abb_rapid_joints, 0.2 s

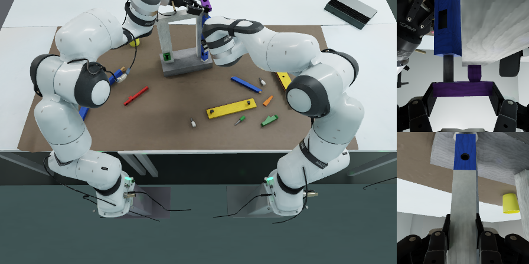R joints 14 15 24 -113 84 184 92, 632 -38 184, 63 47 -62, -61 79 -1, 29. L joints -18 16 -12 -91 -67 132 -90, 655 -32 359, 21 -88 -43, 97 23 0, 71. Camera -226 3 1034, 40 0 -92, -1 -100 0
T_ROB_R: MoveAbsJ [14.2,14.5,23.9,-113.5,84.1,184.4,91.5], vmax, fine, tool0;
T_ROB_R: g_MoveTo 29.1;
T_ROB_L: MoveAbsJ [-17.8,15.6,-12.3,-90.6,-67.1,132.4,-90.3], vmax, fine, tool0;
T_ROB_L: g_MoveTo 71.5;

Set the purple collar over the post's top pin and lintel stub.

T_ROB_R: MoveAbsJ [14.3,14.4,23.7,-114.0,83.3,184.0,92.5], vmax, fine, tool0;
T_ROB_R: g_MoveTo 0.2;
T_ROB_L: MoveAbsJ [-17.6,14.9,-12.2,-91.5,-67.3,132.1,-89.8], vmax, fine, tool0;
T_ROB_L: g_MoveTo 31.4;
